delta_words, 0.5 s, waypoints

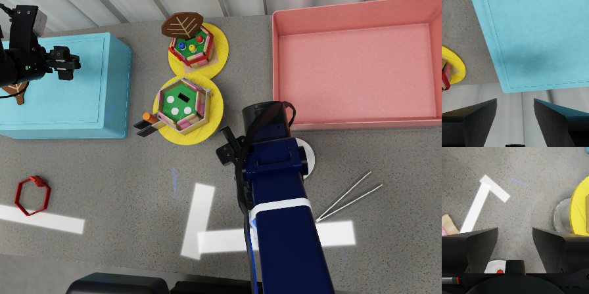R -101 604 29, -45 89 -1, -45 -21 87, 45. L -439 540 267, 7 87 48, -99 -1 15, 44. Camera 726, -20 97 14, 98 21 0

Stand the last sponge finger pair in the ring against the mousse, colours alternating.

R right 60 down 79 near 96 tipaway 8 ccw 29 tipright 26 close 1 L right 0 tipaway 0 close 1
